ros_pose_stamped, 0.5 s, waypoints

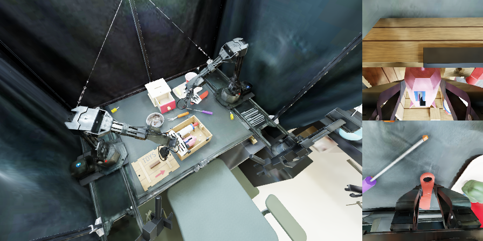R 103 -210 23, 11 -31 -94, 98 20 5, 22. L -174 40 66, 4 -49 -87, 100 8 0, 49. Camera -434 216 837, 45 -26 -85, -50 -87 0
right_pose: {position: {x: 0.1026, y: -0.2095, z: 0.0226}, orientation: {x: 0.625, y: 0.762, z: -0.085, w: 0.144}}
right_gripper: {position: 0.0218}
left_pose: {position: {x: -0.1736, y: 0.0400, z: 0.0660}, orientation: {x: 0.656, y: 0.711, z: -0.173, w: 0.184}}
left_gripper: {position: 0.0493}

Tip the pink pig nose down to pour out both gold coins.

right_pose: {position: {x: 0.1023, y: -0.2128, z: 0.0213}, orientation: {x: 0.623, y: 0.764, z: -0.086, w: 0.148}}
right_gripper: {position: 0.0553}
left_pose: {position: {x: -0.1740, y: 0.0401, z: 0.0666}, orientation: {x: 0.656, y: 0.710, z: -0.175, w: 0.188}}
left_gripper: {position: 0.0621}
